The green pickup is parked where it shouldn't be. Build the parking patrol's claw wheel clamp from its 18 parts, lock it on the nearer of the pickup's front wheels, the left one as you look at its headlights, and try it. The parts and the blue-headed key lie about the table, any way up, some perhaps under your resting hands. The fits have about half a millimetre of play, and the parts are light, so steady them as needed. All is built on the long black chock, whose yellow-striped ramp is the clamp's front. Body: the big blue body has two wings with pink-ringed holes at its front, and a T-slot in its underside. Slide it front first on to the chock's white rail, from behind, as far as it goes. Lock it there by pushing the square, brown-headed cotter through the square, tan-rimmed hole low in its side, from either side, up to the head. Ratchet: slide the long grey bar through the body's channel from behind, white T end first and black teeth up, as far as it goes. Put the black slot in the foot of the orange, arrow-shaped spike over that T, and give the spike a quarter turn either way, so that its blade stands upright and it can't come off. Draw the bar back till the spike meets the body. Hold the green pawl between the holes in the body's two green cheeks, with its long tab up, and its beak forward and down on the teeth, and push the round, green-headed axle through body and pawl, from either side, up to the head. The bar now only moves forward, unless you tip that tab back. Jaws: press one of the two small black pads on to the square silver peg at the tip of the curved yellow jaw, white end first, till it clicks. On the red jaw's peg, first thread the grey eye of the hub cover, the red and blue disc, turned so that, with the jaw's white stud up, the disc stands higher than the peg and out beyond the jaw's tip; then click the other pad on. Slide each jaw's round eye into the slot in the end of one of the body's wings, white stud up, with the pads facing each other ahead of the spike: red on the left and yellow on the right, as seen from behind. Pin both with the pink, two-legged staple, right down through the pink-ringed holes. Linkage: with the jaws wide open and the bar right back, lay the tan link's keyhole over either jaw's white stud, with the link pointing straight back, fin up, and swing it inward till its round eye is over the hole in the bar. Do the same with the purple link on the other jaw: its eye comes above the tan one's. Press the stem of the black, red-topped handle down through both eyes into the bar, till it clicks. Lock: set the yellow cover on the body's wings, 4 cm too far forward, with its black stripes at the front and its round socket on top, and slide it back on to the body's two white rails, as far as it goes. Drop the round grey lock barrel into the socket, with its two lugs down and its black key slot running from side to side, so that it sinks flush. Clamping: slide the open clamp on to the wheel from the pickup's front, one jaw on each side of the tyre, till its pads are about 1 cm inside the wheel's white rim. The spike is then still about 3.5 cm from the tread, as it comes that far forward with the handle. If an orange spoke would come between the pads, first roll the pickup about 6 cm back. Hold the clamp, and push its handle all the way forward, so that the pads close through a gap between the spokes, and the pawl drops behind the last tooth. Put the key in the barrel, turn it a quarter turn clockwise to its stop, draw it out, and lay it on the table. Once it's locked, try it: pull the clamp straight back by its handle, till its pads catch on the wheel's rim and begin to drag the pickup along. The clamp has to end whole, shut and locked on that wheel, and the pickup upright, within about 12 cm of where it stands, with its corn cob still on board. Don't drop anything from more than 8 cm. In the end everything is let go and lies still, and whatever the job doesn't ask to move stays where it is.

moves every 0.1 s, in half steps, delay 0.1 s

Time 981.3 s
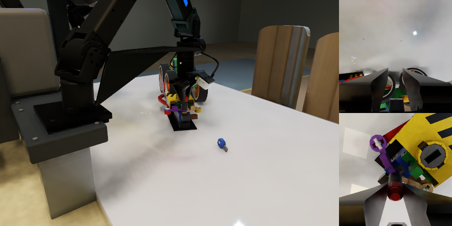C522 R512574459500600497557503582020 L424544517533590527476481595023

R497504523509498502490
R495504522509498502490
R496504520510498500490
R496504520510498500490
R497504523510498500490
R497504523509498502490
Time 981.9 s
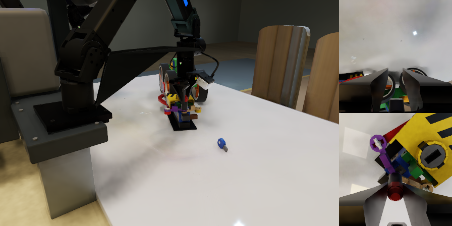C522 R512574459500600497557503582020 L424544517533590527476481595023

R496504520509498502490
R496504520510498503490
R495504522512498502490
R497504523516500503490
R497504523517500504490
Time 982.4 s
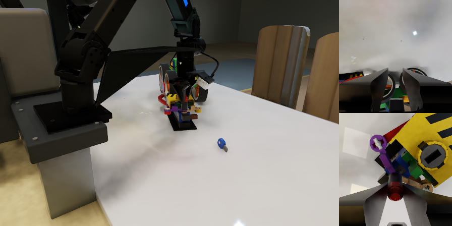C522 R512574459500600497557502582020 L424544517533590527476481595023

R497504526522498505490
R497504526523498503490
R496504527520498504490
R496504530516498503490
R496504530515498504490
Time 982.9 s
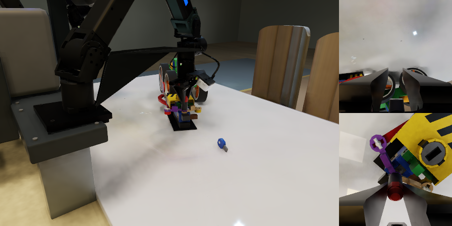C522 R512574458500600502558498581020 L424544517533590527476481595023

R496504530515498504490
R495504529515498504490
R496502530513496503490
R496504530513496503490
R495504529513498503490
R495504529513498503490
R495504529513498503490
R495504529513498503490
R495504529513498503490
R495504529513498503490
R498502524510498503490
R501500518506498502490
R500500516504498501490
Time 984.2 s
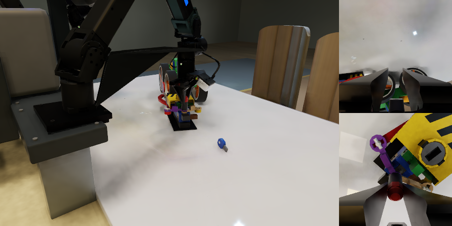C522 R513574458499600502558499582020 L424544517533590527476481595023

R501500511503498500490
R503500505500498500490
R503500503
R503500503
R502500504
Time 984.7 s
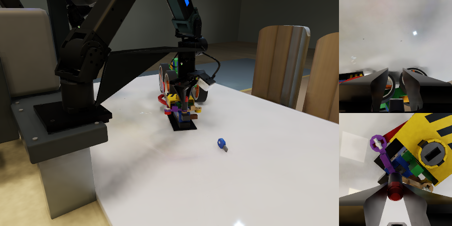C522 R513574459498600501558500582020 L424544517533590527476481595023

R502500504
R502500504
R502500504
R502500504
R502500504
R502500504
R502500504
R502500504
R502500504
R502500504
R502500504
R502500504501500498517
R502500504501500498517
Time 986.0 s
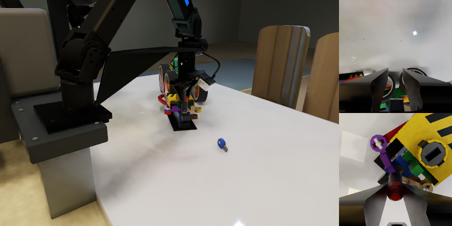C522 R513575459499600501557500582022 L424544517533590527476481595023

R502498501500500500511
R496492499
R494492498
R493490499
R493490499
R493490499
R494490501
R494490501
R494492501
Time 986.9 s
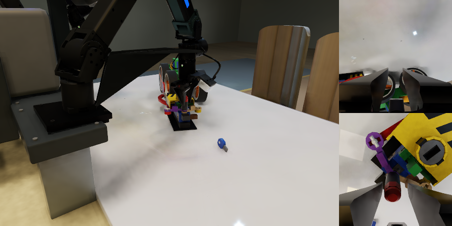C522 R514576459500600501557499582035 L424544517533590527476481595023

R494492501
R494492501
R494492501
R494492501
R494492501
R494492501
R496492502
R496496502
R497498503
R497498503
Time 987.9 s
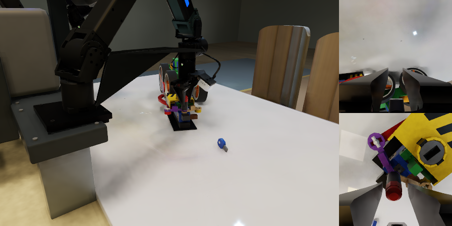C522 R513575459500600501557500582035 L424544517533590527476481595023

R497498503
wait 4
R500472500
R501446498
R508424483503500497500
R512418466507500495500
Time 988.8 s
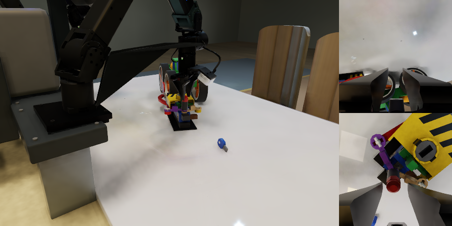C522 R513568459500600502557499582035 L424544517533590527476481595023

R517424431509498492500
R520430411514498489500
R515446417514498489500
R513460433514496486500
R507468441513496487500
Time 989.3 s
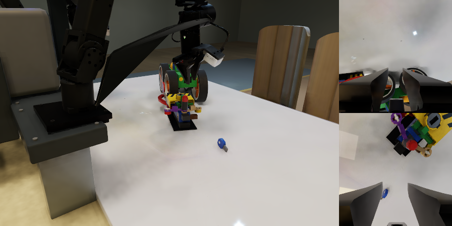C522 R516551442507599511557487581035 L424544517533590527476481595023

R506478461510496490500
R501482460509496489500
R494482447509496486500
R496476432511498483500
R501484457509498486500
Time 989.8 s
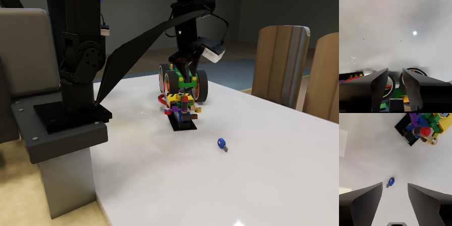C522 R515545428515597518554477581035 L424544517533590527476481595023

R496492461509498486500
R490496456508498483500
R491494451507498485500
R496494463507498485500
R497496475504498488500
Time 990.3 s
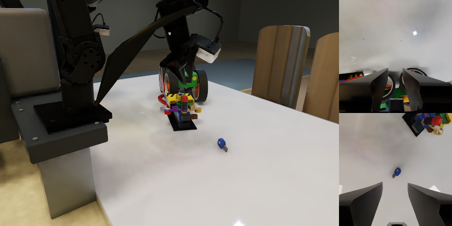C522 R512544416524594523551467580035 L424544517533590527476481595023

R499498482503498490500
R500500484505498491500
R499500486505498491500
R500500490505498491500
R502500491502498491500
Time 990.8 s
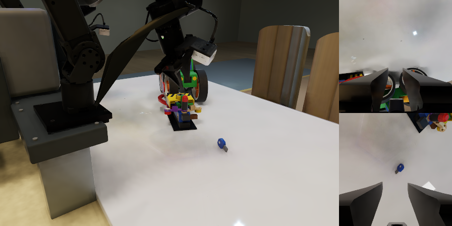C522 R510544411529592525548463580035 L424544517533590527476481595023

R502498491502498491500
R502498488503500493500
R503498493502500494500
R506498499
R506498502
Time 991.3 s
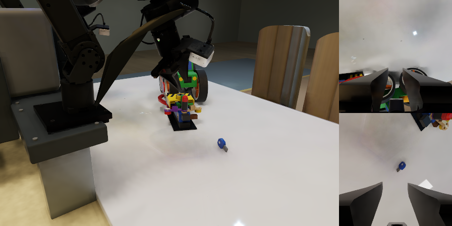C522 R508545408531591526547461580035 L424544517533590527476481595023

R506498502
R506496502
R507496503
R507496503
R506496502
R506496502
R507496503
R505496504
R505496504
R506496502
R506498502
R506498502
R506498502
R506498502
R506496502
R505498504
R503498503
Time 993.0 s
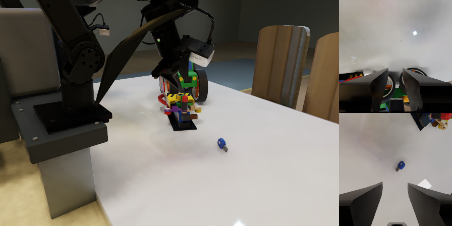C522 R509545408532591526546461580035 L424544517533590527476481595023

R503498503
hold
hold
hold
hold
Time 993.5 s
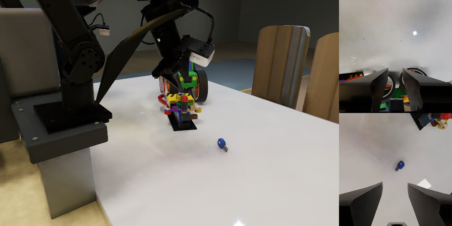C522 R509545408532591527546460579035 L424544517533590527476481595023

done
